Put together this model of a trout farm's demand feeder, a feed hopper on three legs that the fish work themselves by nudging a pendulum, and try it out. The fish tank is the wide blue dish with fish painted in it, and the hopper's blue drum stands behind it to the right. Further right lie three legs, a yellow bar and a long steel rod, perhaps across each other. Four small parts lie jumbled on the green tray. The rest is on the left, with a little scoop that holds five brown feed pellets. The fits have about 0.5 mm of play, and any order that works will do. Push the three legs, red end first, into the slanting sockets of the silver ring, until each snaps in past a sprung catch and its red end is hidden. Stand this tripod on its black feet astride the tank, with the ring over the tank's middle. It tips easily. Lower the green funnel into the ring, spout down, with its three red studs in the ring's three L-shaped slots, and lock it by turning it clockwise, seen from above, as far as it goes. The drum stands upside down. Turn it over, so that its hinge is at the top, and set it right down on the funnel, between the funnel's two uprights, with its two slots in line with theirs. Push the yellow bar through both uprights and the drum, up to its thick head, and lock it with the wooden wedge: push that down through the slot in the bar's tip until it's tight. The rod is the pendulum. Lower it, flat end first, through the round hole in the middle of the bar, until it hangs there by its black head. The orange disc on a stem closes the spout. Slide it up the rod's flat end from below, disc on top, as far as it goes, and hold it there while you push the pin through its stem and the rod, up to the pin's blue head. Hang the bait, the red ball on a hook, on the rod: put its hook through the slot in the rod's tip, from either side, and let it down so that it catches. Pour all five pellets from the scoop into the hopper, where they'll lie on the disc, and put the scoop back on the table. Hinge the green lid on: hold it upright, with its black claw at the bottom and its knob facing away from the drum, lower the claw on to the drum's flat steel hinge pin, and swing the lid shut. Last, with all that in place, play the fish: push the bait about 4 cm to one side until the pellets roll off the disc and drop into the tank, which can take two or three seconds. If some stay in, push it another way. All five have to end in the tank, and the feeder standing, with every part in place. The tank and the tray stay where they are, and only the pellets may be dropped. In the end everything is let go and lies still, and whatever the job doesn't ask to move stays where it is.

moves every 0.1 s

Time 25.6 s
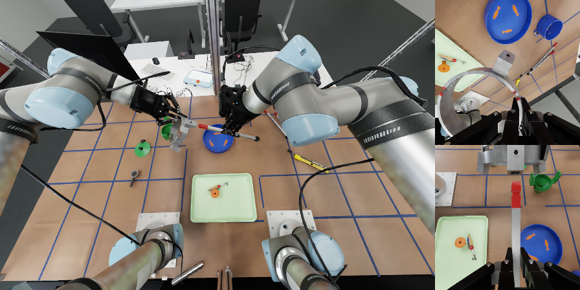C567 R497612310453588503499497600013 L461602321571570502537459583006

R496496499
R495495498
R493495498
R493495499
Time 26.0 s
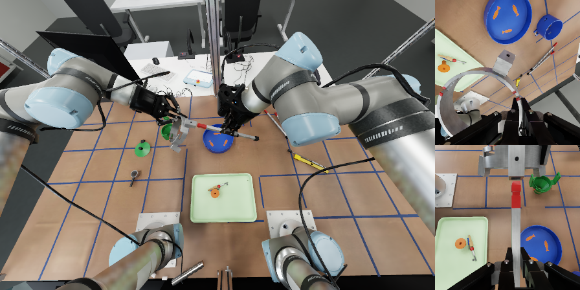C567 R496610310453588503499497600013 L461602321571570502537459583006

R492496499
R493498500
R494499500
R494499500
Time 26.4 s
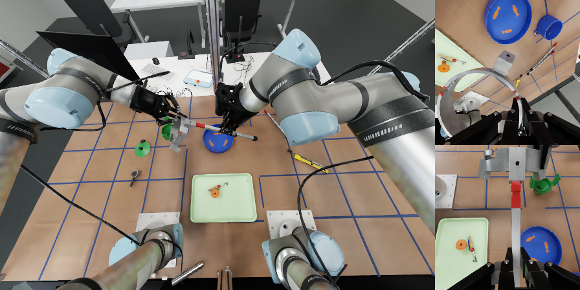C567 R495609310453588503500497600013 L461602321571570502537459584006

R495499500
R497500500
R498500500
hold
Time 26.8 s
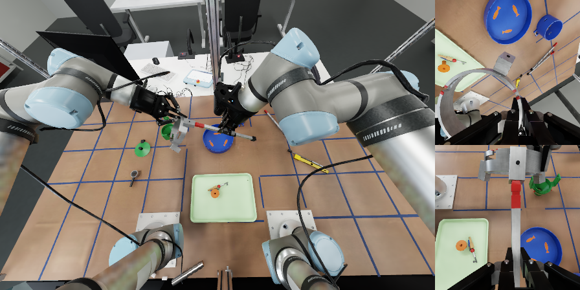C567 R494609310453588503499497600012 L461602321571570502537459584006

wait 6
R500501500499500499490
R501501500
R503500499498501497490
R505500498498501496490
R506500497497502495490
